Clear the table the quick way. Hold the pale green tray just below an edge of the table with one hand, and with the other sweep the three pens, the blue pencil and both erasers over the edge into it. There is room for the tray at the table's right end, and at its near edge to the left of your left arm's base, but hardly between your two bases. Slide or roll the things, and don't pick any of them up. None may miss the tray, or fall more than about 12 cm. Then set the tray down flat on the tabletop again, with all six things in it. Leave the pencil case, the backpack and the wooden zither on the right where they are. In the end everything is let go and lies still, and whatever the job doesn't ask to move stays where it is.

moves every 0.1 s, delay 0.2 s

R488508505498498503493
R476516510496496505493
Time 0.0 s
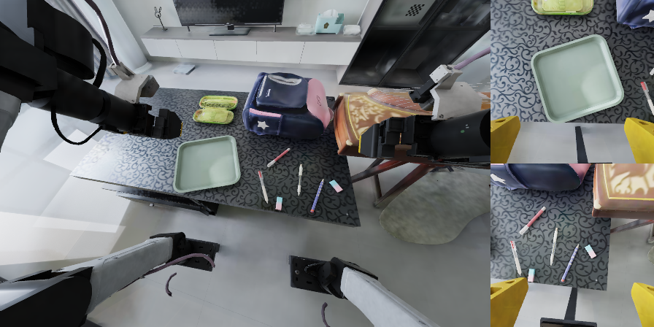C560 R574561293503589546599503487094 L441559315507588547599501484094

R467521515495496508500
R476516513496498506500
R476515512496499507493
R472517514496498508493
R466521516495497509500
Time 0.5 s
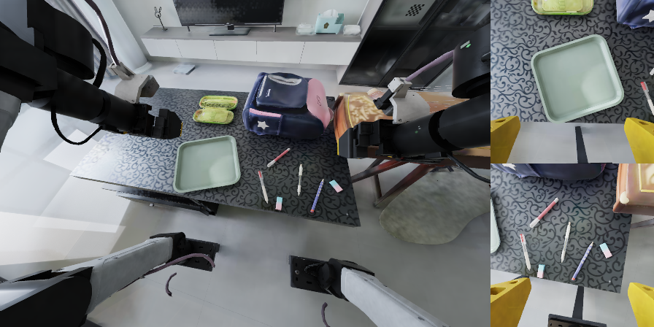C560 R565567296495592540599508493086 L441559315507588547599501484094

R474516512496498508500
R473515512496499508493
R470516514497498509493
R464521516495496510500
R473517511495498508500
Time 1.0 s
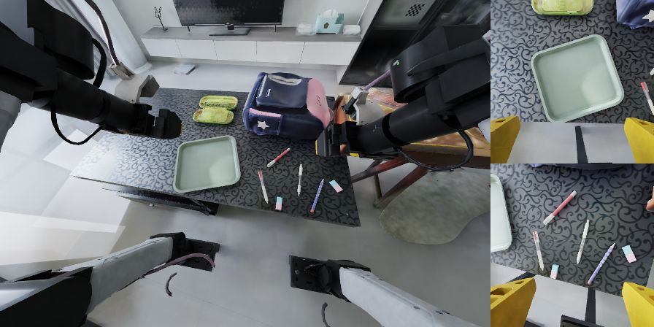C560 R554575301486593534599516497077 L441559315507588547599501484094

R472516511495498509492
R469516513496497509492
R463520515495496510500
R471517510495497508500
R471516510495497509493
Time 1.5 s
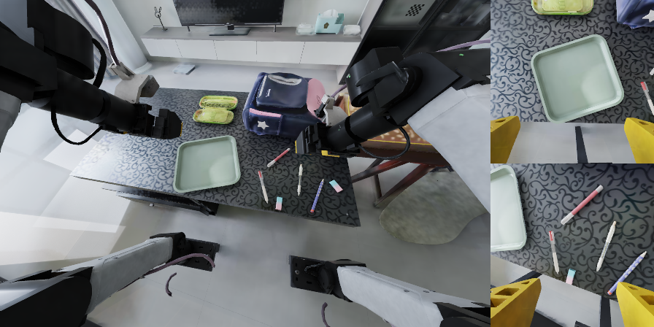C560 R542583307475593527597525502068 L441559315507588547599501484094

R468516512495497509493
R462521515494496510500
R471515511495497509500
R471513512495497509492
R468512514496496510492
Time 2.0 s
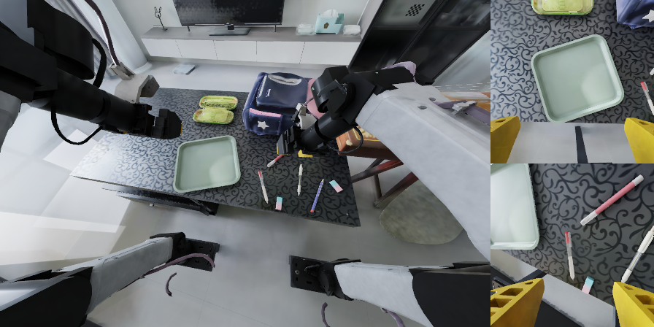C560 R530592312466592517594534505062 L441559315507588547599501484094

R461515518496495511500
R469507516498497509500
R469503518499497510493
R466503521499496510493
R460509523498495511500
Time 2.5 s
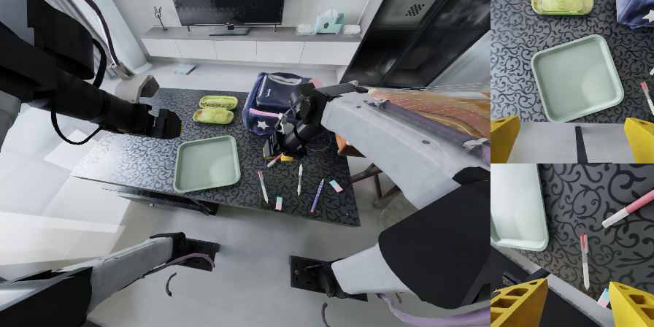C560 R520601315457590506590542505053 L441559315507588547599501484094

R468507517498496509500
R468506517498497510493
R465504520499496511493
R459509523498495512500
R467506516498496510500
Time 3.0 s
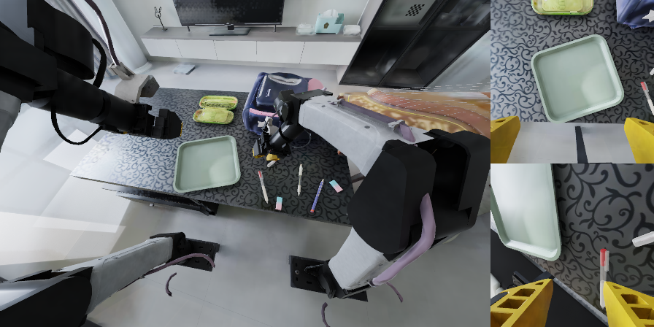C560 R509608320449586498586551507044 L441559315507588547599501484094

R468508515498496510495
R468507517499496511495
R472504515500497510500
R476508509499498507500
R478507509501499506500
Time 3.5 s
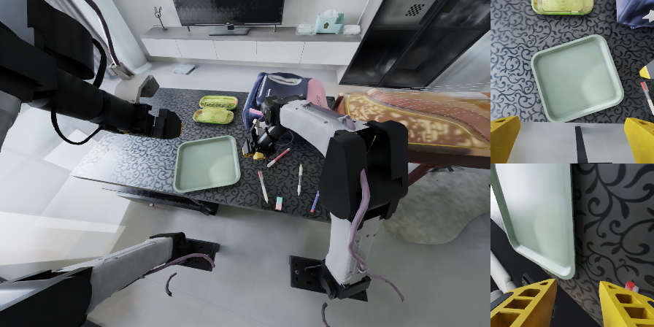C560 R497616325442581490580559508038 L441559315507588547599501484094

R479507509502499505500
R482507507501500504500
R485507505500500503500
R488506504
R489507502
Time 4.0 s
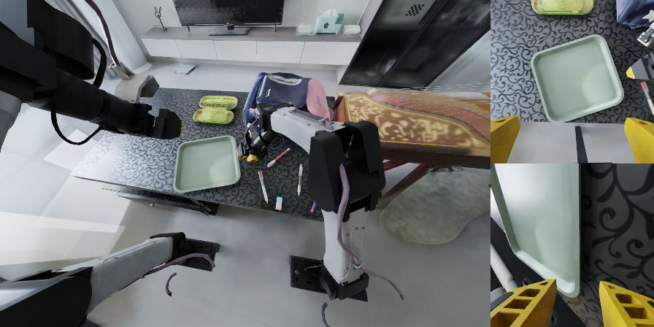C560 R491621327439579489578562509038 L441559315507588547599501484094

R490507502
R491508501
R492510499
R493510498
R494508497
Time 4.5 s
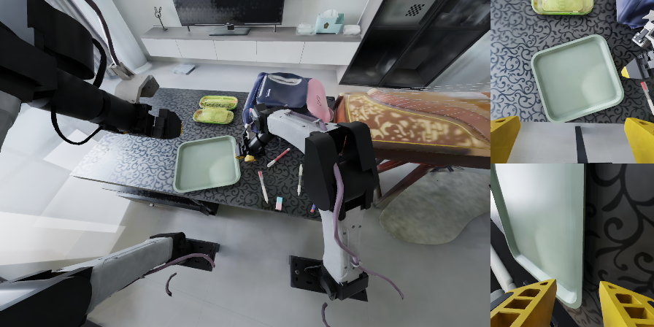C560 R489623328438578491578562510038 L441559315507588547599501484094

R495506498
R496505498
R496505498
R496505498
R497504498
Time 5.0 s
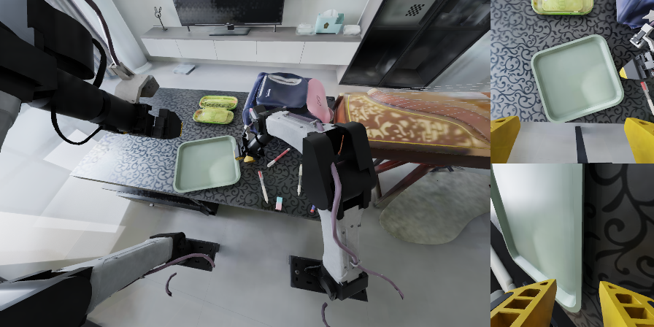C560 R488624328438578491578562509038 L441559315507588547599501484094

R498502498
hold
hold
hold
hold
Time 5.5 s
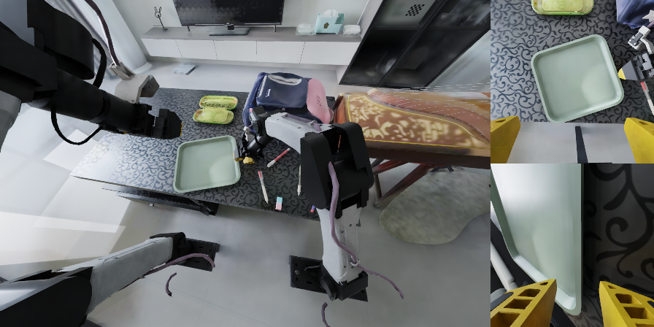C560 R487626327438577489577563509038 L441559315507588547599501484094

R491507499
R481514498
R476516495
R477514493
R486511496
R492510500
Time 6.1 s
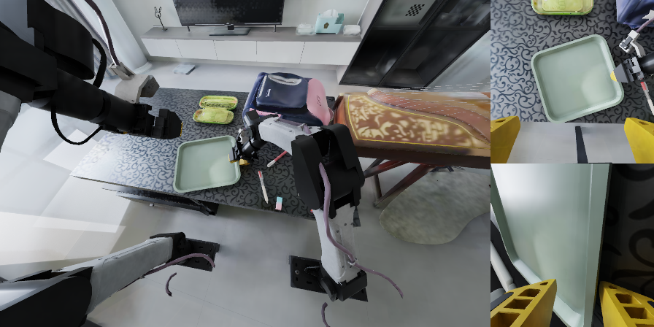C560 R481629326437577489576564511038 L441559315507588547599501484094

R497510501
R500512500
R501511500
R502511498
R502511498499500497463
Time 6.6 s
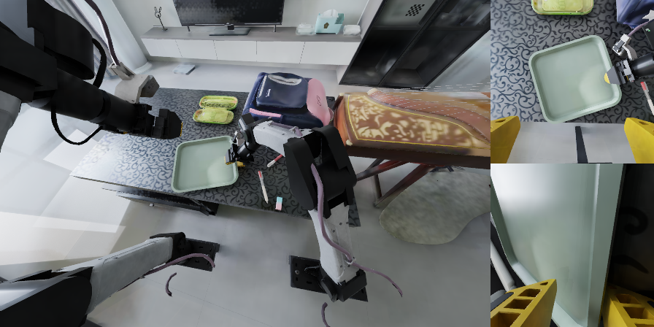C560 R477631326436576490575565510038 L441559315507588547599501484094

R502511498499500497463
R502506499500500498487
R502502500501500498492
R502502500501500498492
R502502500501500498492
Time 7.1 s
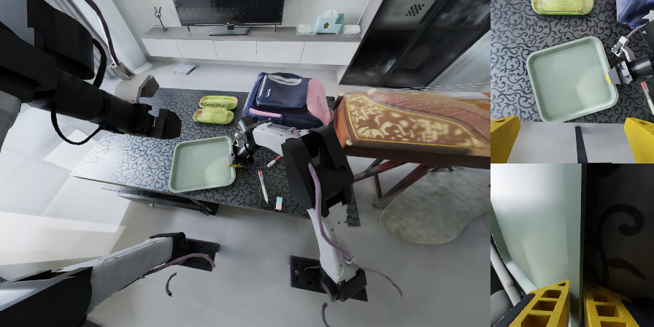C560 R477633326436576489576565509009 L441559315507588547599501484094

R502502500
R502502500
R501502500
hold
R502498500
R503494500
R504484501
R506474502
R514470502
R519466503502502502492
R516469505504502502492
R518471502504503503492
R517472499504503504492
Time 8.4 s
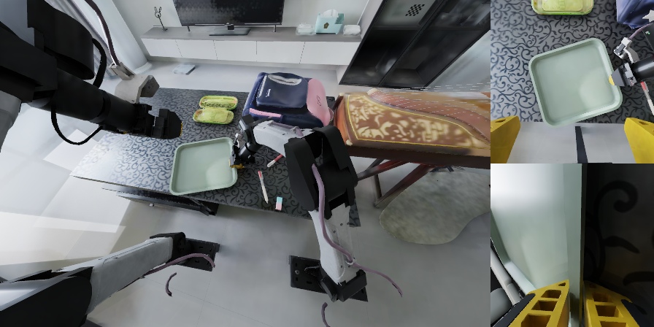C560 R480631323440579487578562508009 L441559315507588547599501484094

R516472497503503504492
R513473500504503504492
R510474502504503505492
R509474503504503505492
R509474504504503505492
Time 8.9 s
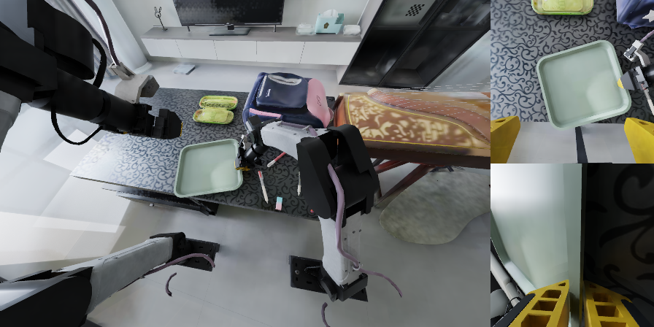C560 R486630319441580487580560506009 L441559315507588547599501484094

R508473504504503505492
R508473504504503506492
R506474506504502506492
R503474508504502506492
R501474509504502506492
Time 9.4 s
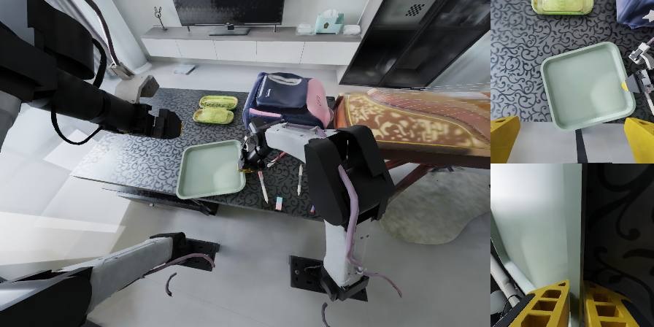C560 R489629317441580488580559505009 L441559315507588547599501484094

R501474508504502506492
R501474508504502506492
R501474509504502506492
R499476508503501506492
R496479505502500506492
R493484503501499506492
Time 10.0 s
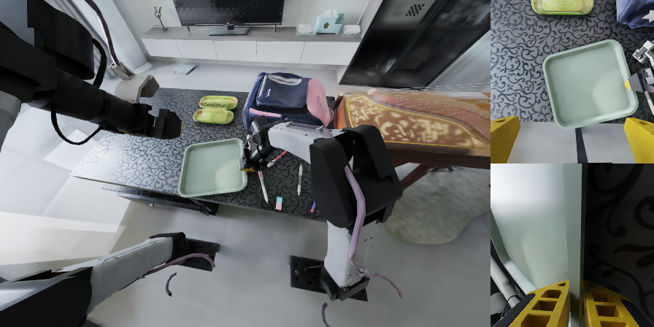C560 R491627318441580491580559505009 L441559315507588547599501484094

R493488503501499505492
R494491503501499504492
R496492504502499503492
R497494503
R499497502
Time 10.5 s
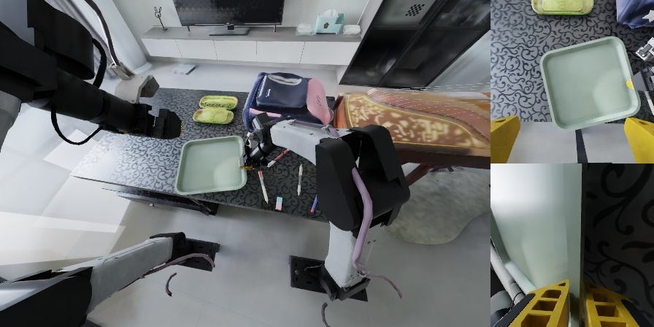C560 R490624318438578491578563505009 L441559315507588547599501484094

hold
hold
hold
R512501493501502499492
R524501484501504499492
R535503474500505499492
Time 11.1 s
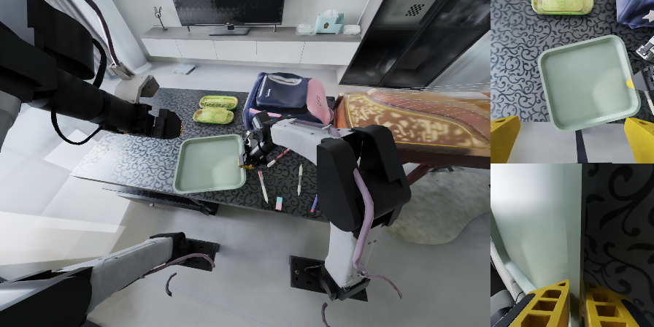C560 R489623318437577492577564505009 L441559315507588547599501484094

R530508476497504498492
R530513475496503498492
R532515472496503498492
R538515468496504499492
R528512476498503499492
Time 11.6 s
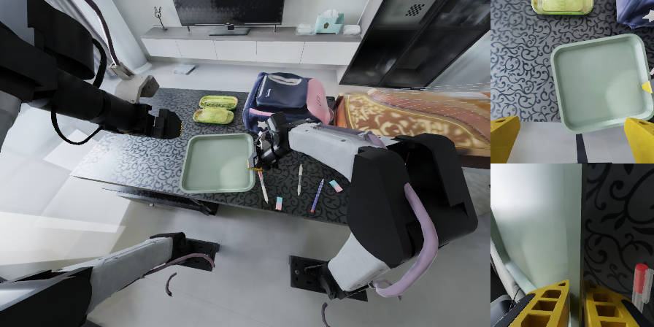C560 R500620313436577498577564502009 L441559315507588547599501484094

R528511478498503499492
R531513475497503499492
R539515472496504499492
R529514476496503499492
R528515474496502500492
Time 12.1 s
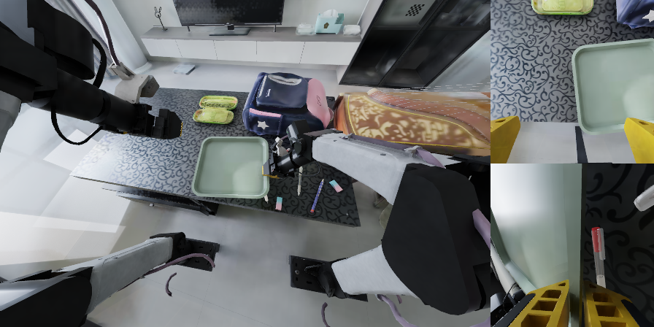C560 R514619306436577504577564497009 L441559315507588547599501484094

R530516471495502500492
R538518468494504500492
R527517473495502500492
R525516473496501500492
R528516471495501501492
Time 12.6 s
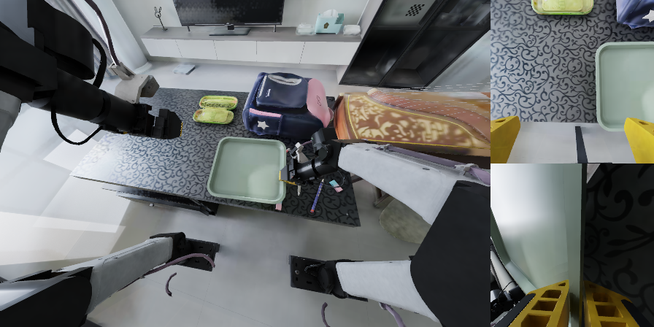C560 R529620301437577510577564491009 L441559315507588547599501484094

R535516468495503501492
R524516473495501501492
R522515472496500501492 L507504502498506500500
R525514470496501501492 L514509503497513501500
R532514467495503502492 L522513505495520502495
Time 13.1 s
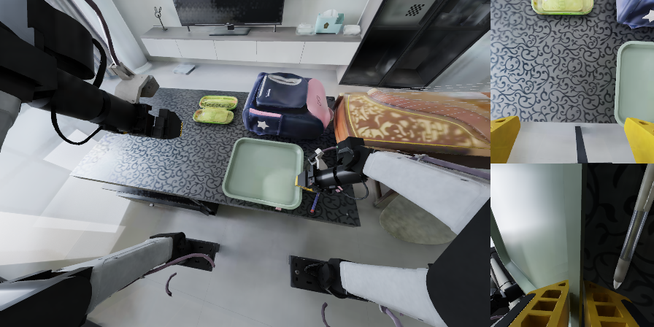C560 R542621296438577515576563486009 L441559315507588547599501484094

R533513468495503502492 L528516506494526502495
R530514467496503501492 L530517506493529502494
R528514466496505501492 L531516506494530502500
R523514462495508502492 L532513506496530503495
R519514460494510502492 L532510507497530503500
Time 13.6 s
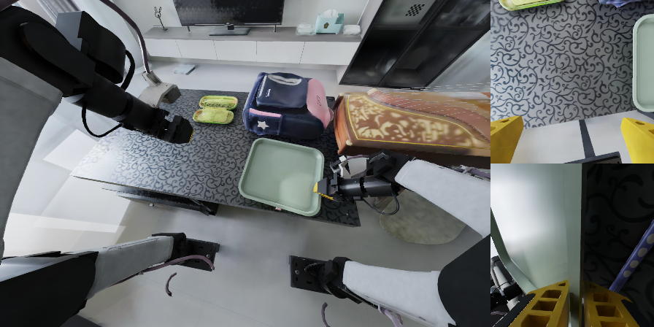C560 R558621289440577522574564479009 L448566317515592536592500462087

R515513460494511503492 L532508508498530503494
R513513461494512504492 L531508509498530503500
R511513461494513505492 L531509508499530503495
R509513463494513505492 L532509508499530504500
R507512464494513505492 L532510508499530504494
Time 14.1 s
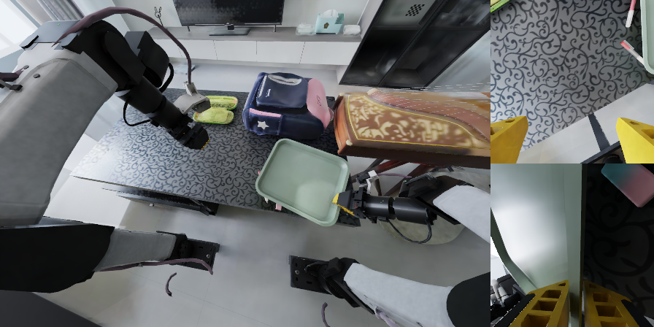C560 R572621278447577535569563465009 L459574319520596520574499432079

R506512466494513506492 L532510509499530505500
R505512467494514507492 L530511509499529506494
R503513468495514507492 L530512510500529506500
R501512470495514507492 L529513511501529506495
R500512472495514508492 L529513510502529506500
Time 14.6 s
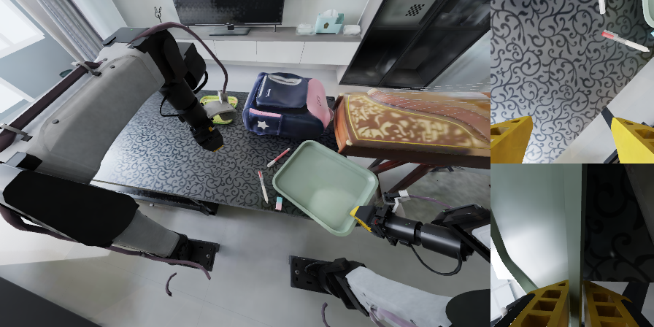C560 R582621268458578547559563450009 L471580322519598507545498411070

R502511475496515508492 L530515510502530504494
R505510477497518509492 L531516510503530503495
R507508480498522510492 L531518511503530502494
R509507483499525511492 L532518511503530503500
R511505487500529512492 L534518514504530503494
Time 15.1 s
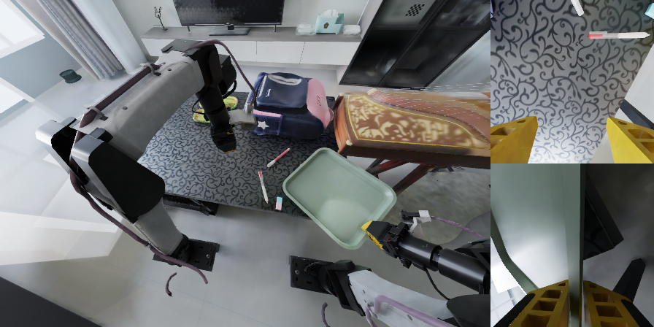C560 R587623258466580550555560442009 L483589325515599499512497401060

R508505489501525511492 L534519514504531504495
R506506490501521510492 L533520513505530506500
R507507490501519509492 L532520512505529508500
R507507492501519509492 L531519512506528510500
R508507493501519509492 L529519512507528511500
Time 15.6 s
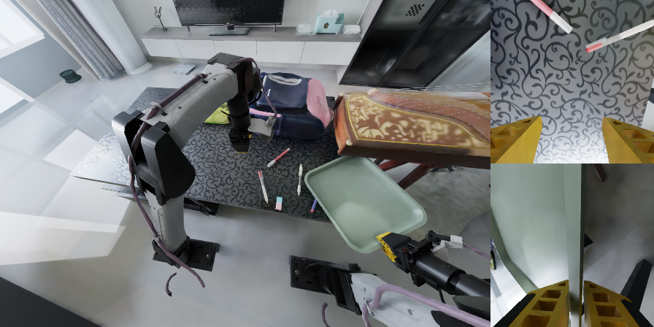C560 R595622251481579559532562428009 L496598329508600496477498403053

R508507494502519509492 L527519511509527513500
R508507495502520509492 L525519511510526514500
R509506497502520509492 L526519512510526513500
R508507498502520509492 L527520513509526512500
R508507499503520509492 L527524513509526510500
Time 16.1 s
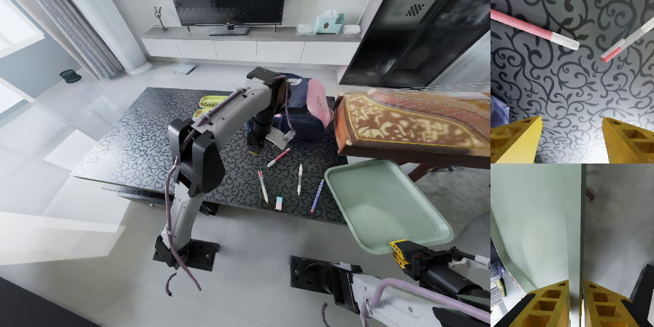C560 R602623247496578562514562423009 L509607333495600504446501416053

R508507500503521509492 L528527512508526509500
R514508498503516510492 L527530512508525507500
R517510497503511511492 L525531511507522506500
R515511497503506510492 L515523506505517506500
R516510497503504508492 L505517501501511506500
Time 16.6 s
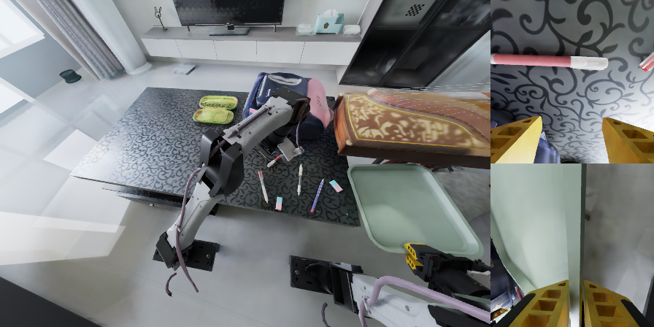C560 R611622246509578562498562422009 L520617337489598517424503435053

R514510498503503507492 L500512500500507505500
R514510498502502507492 L501509500500504504500
R511511498502502507492 L501508500500503503500
R508512499502502507492 L502508500500503503500
R504513499502502508492 L502505500501503502500
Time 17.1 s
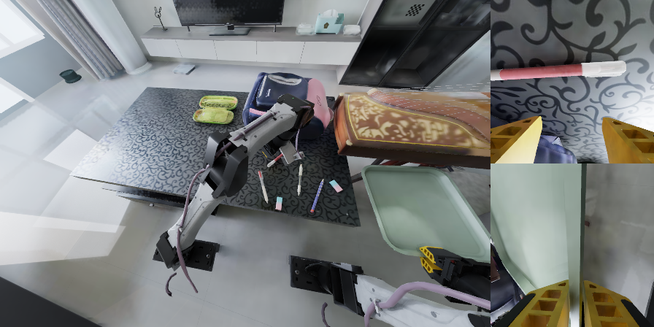C560 R620621244510578562495563422009 L522621338488597521418502443053

R502513500502501508492 L503503500
R502513500502501508492 L503501499
R502513500502501508492 L501501499
R501513500502501508492
R498513500502501508492
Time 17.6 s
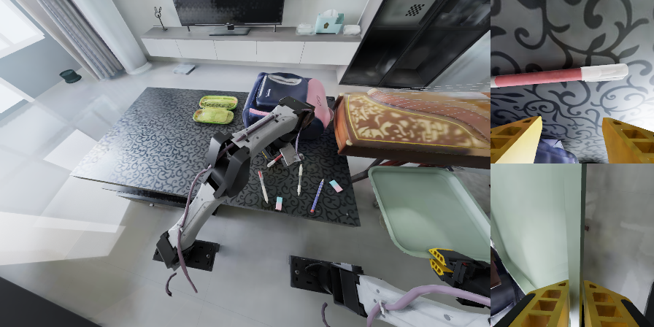C560 R625621243511578562495563422009 L523622338486597522417500445053

R495513501502501508492
R493513502502501508492
R493514502502501508492
R493514502502501508492 L500497501
R493514502502501508492 L500497501
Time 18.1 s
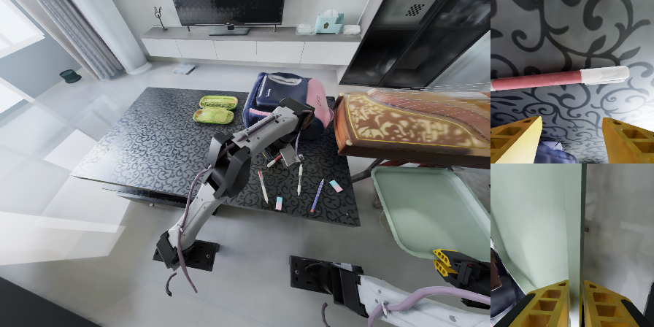C560 R627621242511578562495563422009 L523623337486597521416500445053

R493511502502501506492 L500497501
R495506501501501504492 L500497501
R496503501 L500497501
R496503501 L500497501
R497503501 L500497501
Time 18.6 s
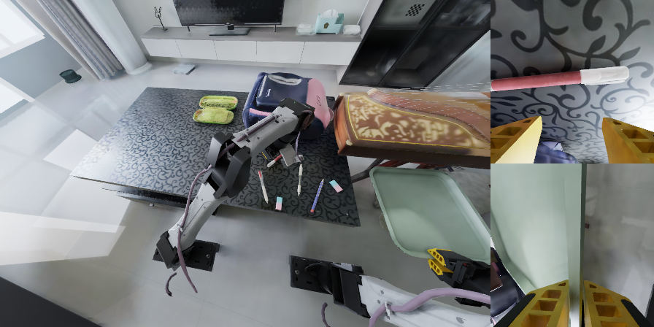C560 R626624243507577563491564423009 L523623337486597521416500445053

R497502500 L500497501
R497502500 L501497501
R497502500 L500497501
R497502501 L501497501
R497502501 L500497501
R497501501 L501497501
R499501500 L501497501
L501497501
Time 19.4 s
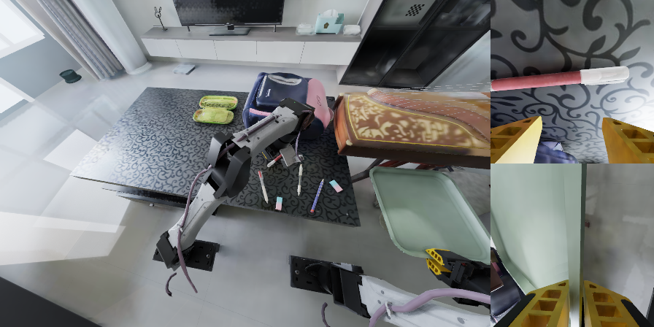C560 R625624243507577563490564424009 L523623337486597521416500445053

hold
hold
hold
L497505503
L493510506
R500512500 L493519503
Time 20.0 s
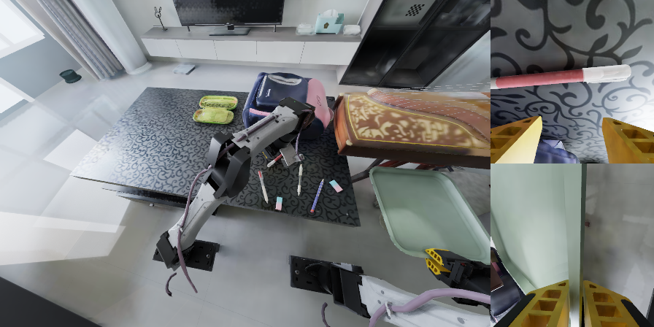C560 R625624243506577563490564424009 L523623338486597522416501445053

R500523500 L492524499
R499534500 L492520499
R499536500 L492514498
R500538500 L494506499
R500540500 L494502499
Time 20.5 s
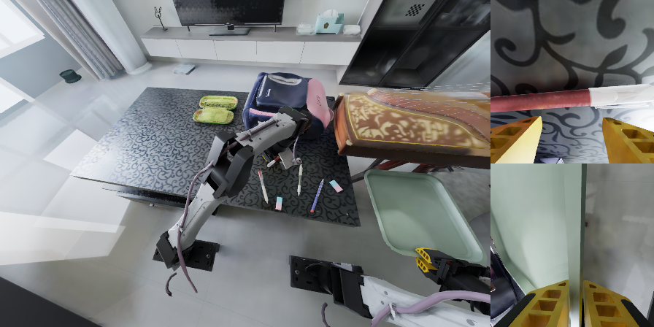C560 R625633243506577564489564424009 L523631338487597522416501446053

R499538500 L494500499
R499531500 L494500499
R500525499 L494500500
R502514499 L494500500
R501506499 L495500500
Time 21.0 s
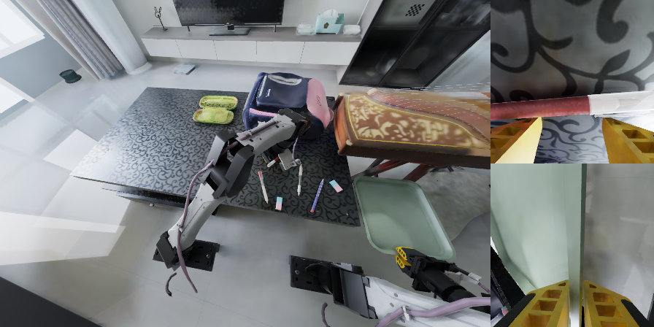C560 R624648243505577564488564424009 L523632338487597522416501446053

R502501499 L502499495
R503501499 L509499489
R490501501 L517498481499503500500
R477501504 L522498476499506500500
R466498506 L527498465500508499500
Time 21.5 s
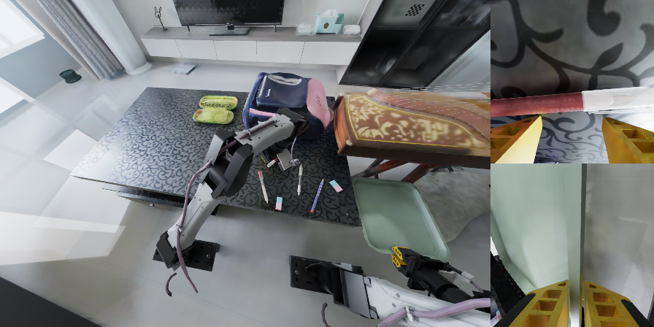C560 R623651243505577564488564424009 L522632338486597522416500446053

R469492505499499496492 L527498458500509500500
R473491505499499494492 L526499454500508500500
R484492503499499495492 L520500467500505499500
R482494503499497496492 L518501468
R480494504499494495492 L518500466500500499500
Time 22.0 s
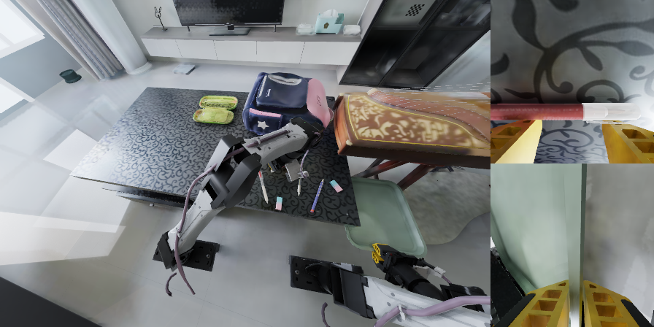C560 R608652246503577564486564424009 L530631325488597523410499456053

R472495506499492494492 L517500467500491499500
R470495506499490494492 L516500468500484499500
R475496505499490494492 L513500475497477497500
R481497504499491494492 L514501482495474494500
R490497502499494494492 L515507482491473491500
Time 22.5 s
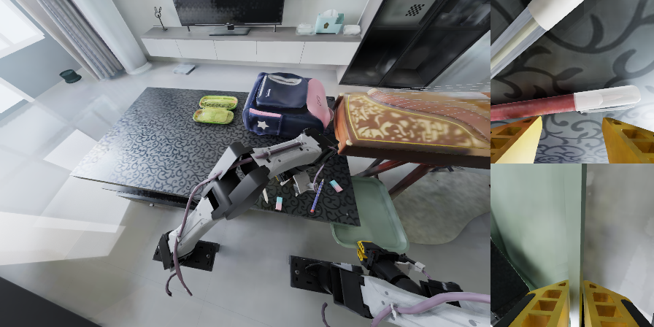C560 R595651248499576565490565424009 L534630314487597522413499451053

R497497501498495495492 L515515477487474491500
R503497500498496496492 L517519474485475490500
R504498500498497496492 L521518473484475489500
R504498499498497496492 L525517471484476488500
R504498499498498496492 L530515470484477486500
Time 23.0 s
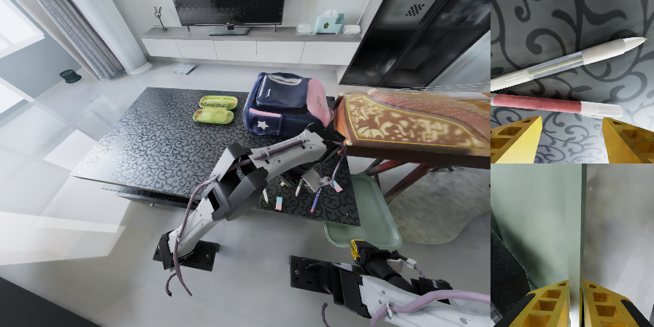C560 R590651249498576565495565424009 L539626309494599511431504428053

R504499499499498497492 L532515468485484488500
R502500499 L534512463485490490500
L527509469489495493500
L518508477491497496500
L509494488494498498500
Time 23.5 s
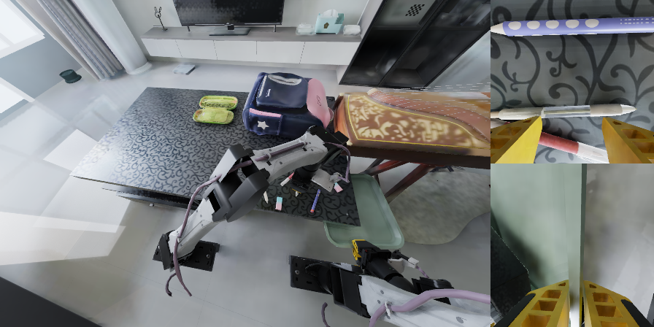C560 R591650249499576564498564424009 L548628302510599499448504415053

L504480494496498500500
L498475488496500499492
L495479482497502497492
L483486471496504497471
L479487466496506496475
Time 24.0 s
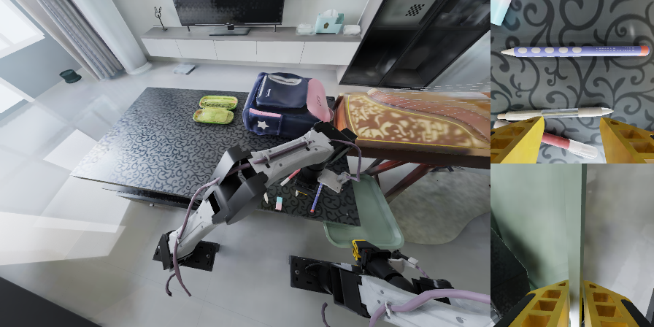C560 R591650249499577564499564423009 L549622298512599495448502414048

L477488460496508496488
L486493467496507497500
L488500468495507497493
L489506471495507497493
L487508470495507498500
